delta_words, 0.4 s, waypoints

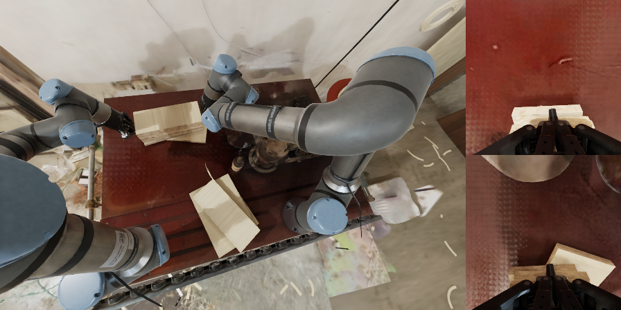R -68 723 446, -30 95 -10, 32 0 -95, 0. L -357 722 350, 30 95 10, -32 0 95, 0. Camera 776, 10 94 33, 99 -11 0

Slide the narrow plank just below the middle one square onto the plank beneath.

R left 7 away 4 ccw 2 tipleft 1 close 1 L right 1 up 1 near 4 ccw 1
